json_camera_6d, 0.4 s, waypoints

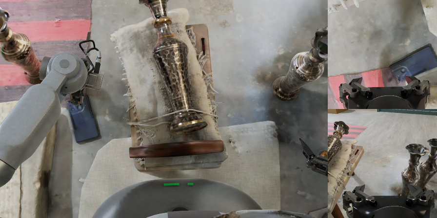R 371 60 870, -24 -61 76, 96 -27 8, 97. L -254 -81 1166, -7 1 100, -21 98 -3, 97. Camera 1273, 0 -28 -96
{"right": {"position": [0.371, 0.060, 0.870], "rotation": [-0.157, -0.744, -0.650, 0.959, -0.272, 0.079], "gripper": 0.097}, "left": {"position": [-0.254, -0.081, 1.166], "rotation": [0.975, 0.209, 0.070, -0.208, 0.978, -0.027], "gripper": 0.097}}

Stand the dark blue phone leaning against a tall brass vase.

{"right": {"position": [0.371, 0.060, 0.870], "rotation": [-0.157, -0.744, -0.650, 0.959, -0.272, 0.079], "gripper": 0.097}, "left": {"position": [-0.250, -0.073, 1.199], "rotation": [0.877, 0.477, 0.050, -0.472, 0.877, -0.091], "gripper": 0.097}}
